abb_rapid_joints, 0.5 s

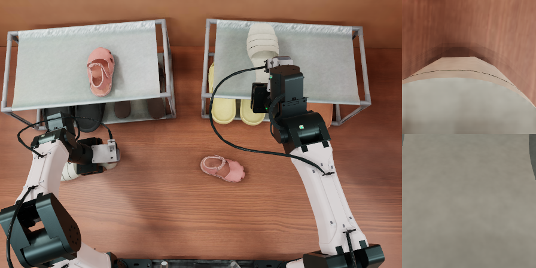R joints 13 102 99 -44 8 8, 480 -164 270, 70 2 -72, 2 -100 -1, 57. L joints 18 110 73 -55 14 102, 332 322 44, 5 -24 -97, -99 -13 -2, 59. Camera 152 6 969, 28 0 -96, 1 -100 0
T_ROB_R: MoveAbsJ [13.3,101.7,99.4,-43.9,8.0,8.3], vmax, fine, tool0;
T_ROB_R: g_MoveTo 57.1;
T_ROB_L: MoveAbsJ [18.3,110.4,73.3,-54.9,13.6,102.2], vmax, fine, tool0;
T_ROB_L: g_MoveTo 59.1;

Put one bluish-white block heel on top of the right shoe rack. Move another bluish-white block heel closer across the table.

T_ROB_R: MoveAbsJ [10.8,112.0,110.7,-48.5,8.5,9.0], vmax, fine, tool0;
T_ROB_R: g_MoveTo 39.6;
T_ROB_L: MoveAbsJ [18.0,111.1,72.6,-54.5,14.3,102.4], vmax, fine, tool0;
T_ROB_L: g_MoveTo 39.4;
